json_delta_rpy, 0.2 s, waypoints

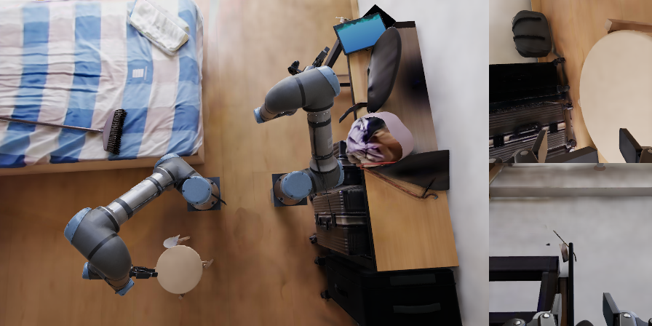R 612 -399 731, 79 -61 0, 0 1 100, 43. L -374 481 431, -16 -87 -46, 10 45 -89, 70. Camera -112 16 2006, 17 -1 -99, -5 -100 0

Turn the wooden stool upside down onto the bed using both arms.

{"right": {"position": {"x": -15.0, "y": 36.2, "z": 7.2}, "rotation": {"roll": 0.0, "pitch": 0.0, "yaw": 3.1}, "grip": 0.55}, "left": {"position": {"x": 68.0, "y": 65.5, "z": -72.3}, "rotation": {"roll": -11.7, "pitch": 3.6, "yaw": -13.8}}}
